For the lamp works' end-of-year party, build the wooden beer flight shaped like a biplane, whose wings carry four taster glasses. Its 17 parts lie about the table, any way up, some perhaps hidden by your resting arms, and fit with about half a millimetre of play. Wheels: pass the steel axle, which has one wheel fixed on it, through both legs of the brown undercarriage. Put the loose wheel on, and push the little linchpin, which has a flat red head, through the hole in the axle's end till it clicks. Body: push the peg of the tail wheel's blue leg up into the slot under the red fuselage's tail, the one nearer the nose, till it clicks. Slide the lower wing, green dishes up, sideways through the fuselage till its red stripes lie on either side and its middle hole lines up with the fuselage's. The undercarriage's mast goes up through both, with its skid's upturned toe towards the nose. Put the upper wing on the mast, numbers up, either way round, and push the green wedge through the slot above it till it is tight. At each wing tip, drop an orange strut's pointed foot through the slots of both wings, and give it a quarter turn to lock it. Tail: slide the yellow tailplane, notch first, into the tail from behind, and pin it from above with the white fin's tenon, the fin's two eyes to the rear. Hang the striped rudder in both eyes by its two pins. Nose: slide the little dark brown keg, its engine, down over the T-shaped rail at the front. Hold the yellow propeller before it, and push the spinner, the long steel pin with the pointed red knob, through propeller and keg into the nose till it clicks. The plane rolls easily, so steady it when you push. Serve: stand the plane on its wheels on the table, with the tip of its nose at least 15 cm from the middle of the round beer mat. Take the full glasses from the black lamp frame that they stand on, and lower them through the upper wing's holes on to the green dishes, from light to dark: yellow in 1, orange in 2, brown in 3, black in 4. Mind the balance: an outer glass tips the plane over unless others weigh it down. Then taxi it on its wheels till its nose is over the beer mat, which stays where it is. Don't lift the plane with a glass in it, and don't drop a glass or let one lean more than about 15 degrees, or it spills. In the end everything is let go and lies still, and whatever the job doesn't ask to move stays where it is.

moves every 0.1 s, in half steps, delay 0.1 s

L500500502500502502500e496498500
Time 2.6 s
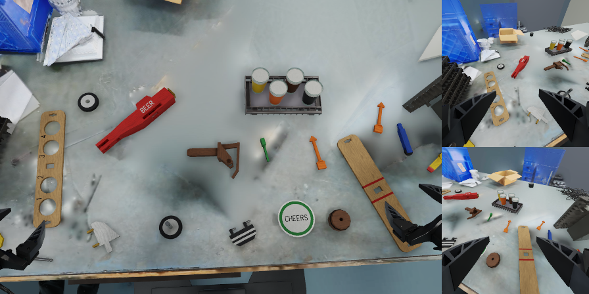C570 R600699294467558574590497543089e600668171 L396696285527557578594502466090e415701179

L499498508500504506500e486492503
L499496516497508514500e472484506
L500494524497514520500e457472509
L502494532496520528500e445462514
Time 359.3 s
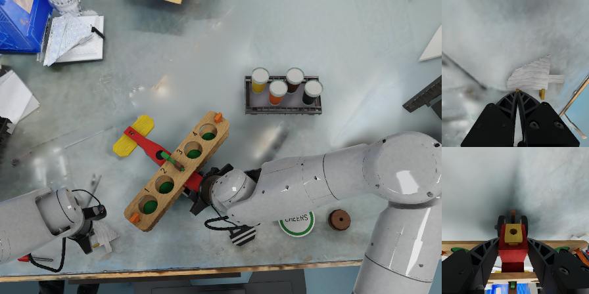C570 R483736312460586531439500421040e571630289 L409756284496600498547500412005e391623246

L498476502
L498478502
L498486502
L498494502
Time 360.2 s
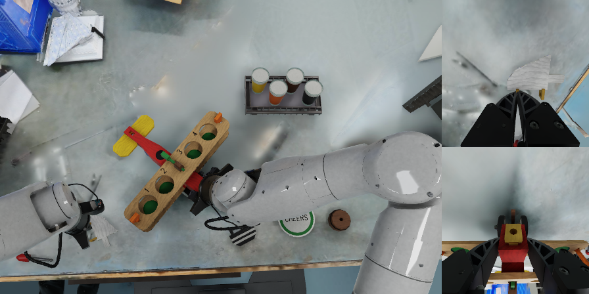C570 R483736312460586531439500421040e571630289 L411743299493599513540515409005e393617244

L542344675553528516496e529450484
L531392596533516510496e519468487
L517446543516508505496e511484493
L508470527508506503496
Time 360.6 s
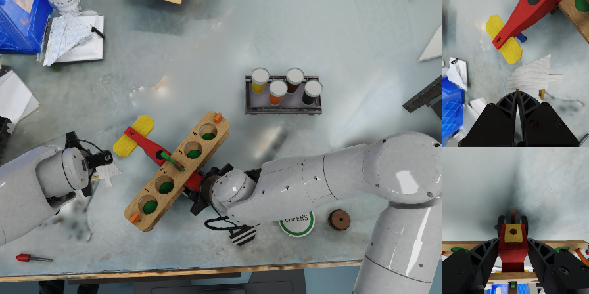C570 R483736312460586531439500421040e571630289 L418717326489590543523544413005e398609242

hold
hold
hold
L499500508504502500496e498502500
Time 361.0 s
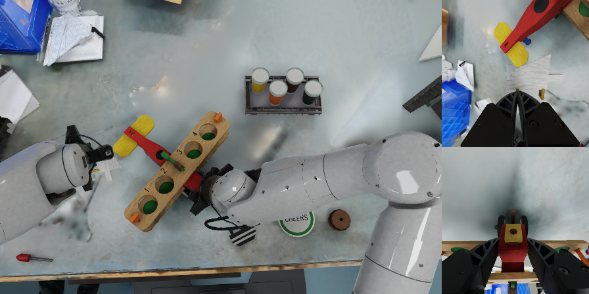C570 R483736312460586531439500421040e571630289 L418716327489590543522544413005e398609242

L496498526510506501496e496506504
L495498548518510503496e493512512
L491496570526514506496e491520517
L496494584532518504496e488526523
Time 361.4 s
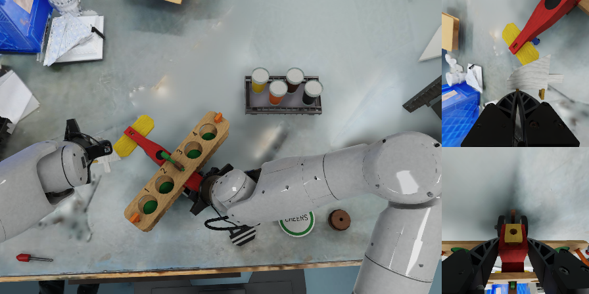C570 R483736312460586531439500421040e571630289 L417715337490583555514556418005e397611244

L497490594538522503496e488532525
L504488592542526503496e486536527
L510486585544528503496e486542527
L519486575544530501496e484546527
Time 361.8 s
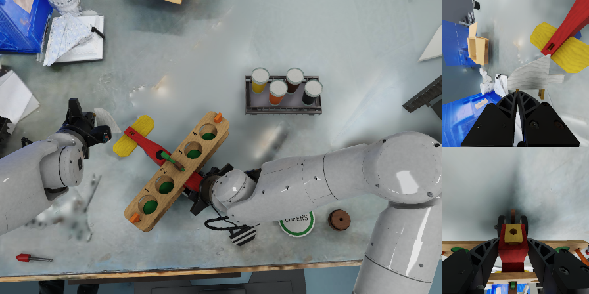C570 R483736312460586531439500421040e571630289 L418710357502561579498579439005e395618249

L524488560544532497496e484548525
L527490538542534495496e485550521
L529496518537534493496e485552517
L532498500535534490496e485552513
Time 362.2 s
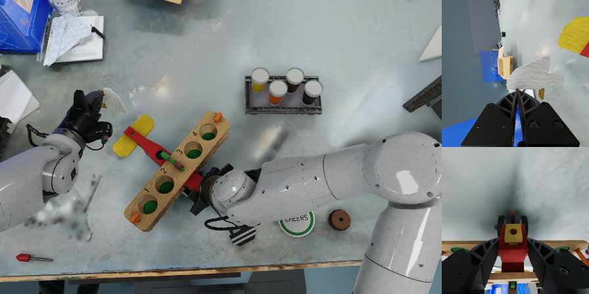C570 R483736312460586531439500421040e571630289 L426706367526532591488595470005e392627253

L527504482531532488496e485550511
L522512465523528486496e487546507
L517512459519526485496e488542503
L515512455515524487496e490540501
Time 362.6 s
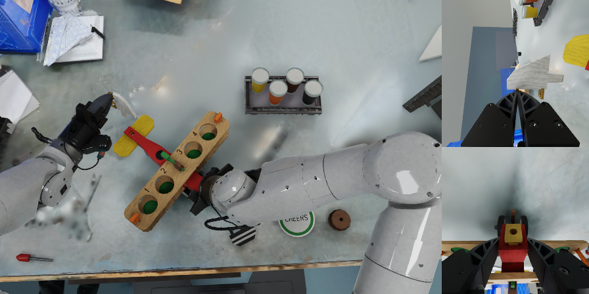C570 R483736312460586531439500421040e571630289 L432705361549510586494599492005e390636255

L507514454511520487496e490534499
L503512460509516489496e492528499
L500510470505512492496e494520498
L499506482502506494496e496512498
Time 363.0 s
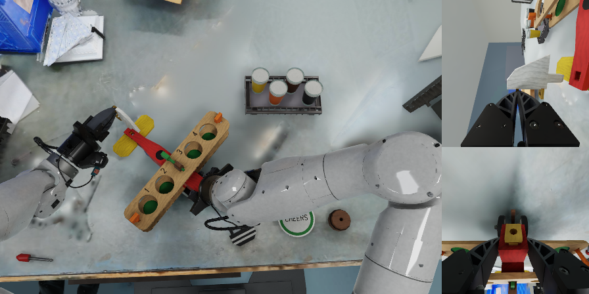C570 R483736312460586531439500421040e571630289 L434707353561501579501600499005e389641255

L496500494e498506498
hold
hold
hold
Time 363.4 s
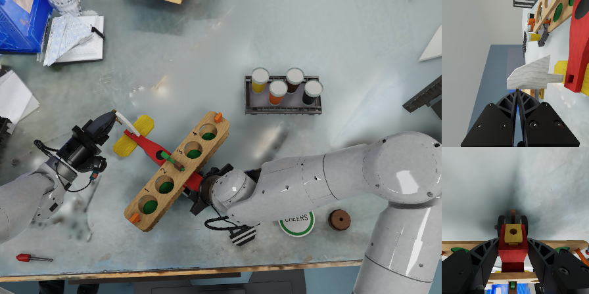C570 R483736312460586531439500421040e571630289 L434707352561499579502600500005e388642255

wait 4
L500506500
L500510500
L500510500498500502496
L502508500
L502508502
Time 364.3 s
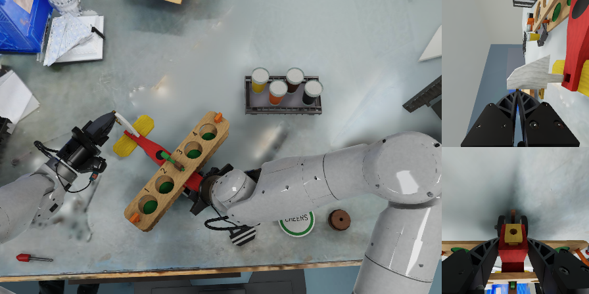C570 R483736312460586531439500421040e571630289 L434708352561500579502600499005e388643255

L500510502500498502496
L500508502
L502506500
L504506500
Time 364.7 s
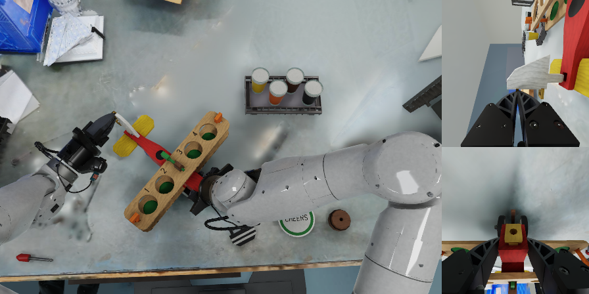C570 R483736312460586531439500421040e571630289 L433710352560500580501600499005e389644256

L502504500
L500504502
L500506502
L502506500
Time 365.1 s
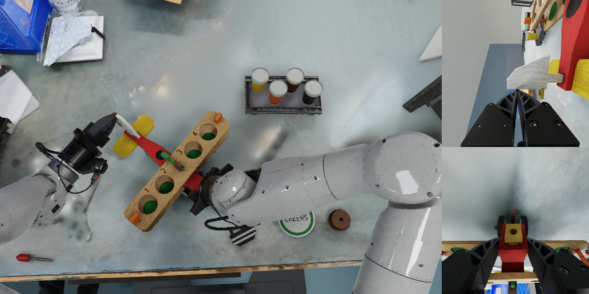C570 R483736312460586531439500421040e571630289 L433711352560500580501600499005e389644256

L502506500
L502506502
L500508502
L500508500
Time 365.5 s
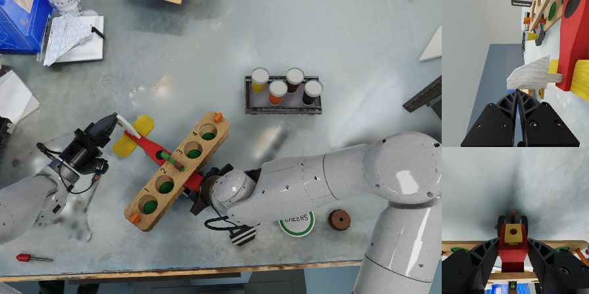C570 R483736312460586531439500421040e571630289 L434712352560500580501600499005e389645257

L500508500
L500508500
L500506500
L500506500
